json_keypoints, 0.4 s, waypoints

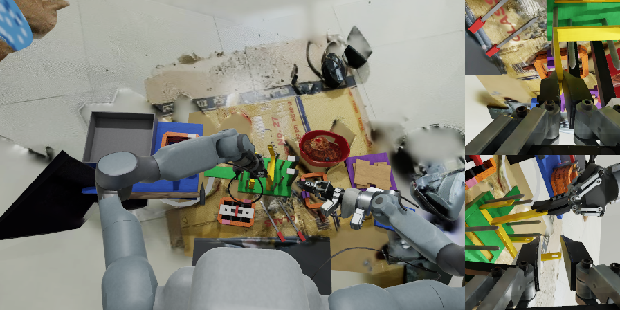R 401 -208 289, 34 85 -40, 29 31 91, 20. L 443 -96 223, -7 -49 -87, 100 -5 -5, 5. Camera 71 31 1518, 33 1 -95, 6 -100 1
{"right": {"points": [360.0, -309.8, 336.9, 395.6, -214.3, 270.6, 407.2, -201.8, 306.8]}, "left": {"points": [450.8, -37.8, 327.7, 455.3, -96.8, 222.5, 429.9, -95.6, 223.8]}}

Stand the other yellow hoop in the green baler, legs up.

{"right": {"points": [360.1, -309.9, 337.0, 395.5, -214.6, 270.0, 407.4, -201.7, 307.3]}, "left": {"points": [450.7, -36.3, 265.5, 452.6, -94.3, 160.1, 432.6, -93.5, 161.1]}}
